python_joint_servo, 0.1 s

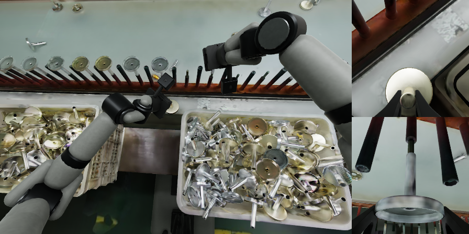R joints -55 30 -45 -83 -88 -55 -36, 635 -96 220, 50 12 -86, -24 97 -1, 64. L joints -15 37 -29 -119 38 63 -3, 520 72 109, 42 -41 -81, -65 -76 6, 13. Torso joints 706. Base. Camera 290 -9 651, 30 8 -95, 7 -100 -7
right.servo_j([-0.962, 0.526, -0.782, -1.446, -1.544, -0.957, -0.635])
right.gripper.move(0.064)
left.servo_j([-0.261, 0.651, -0.501, -2.076, 0.660, 1.101, -0.051])
left.gripper.move(0.013)
torso.move(0.706)
base.move(0.000, 0.000, 0.000)

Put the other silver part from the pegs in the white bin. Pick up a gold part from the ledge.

right.servo_j([-0.998, 0.565, -0.782, -1.511, -1.404, -0.971, -0.724])
right.gripper.move(0.045)
left.servo_j([-0.263, 0.664, -0.392, -2.151, 0.797, 1.172, -0.041])
left.gripper.move(0.000)
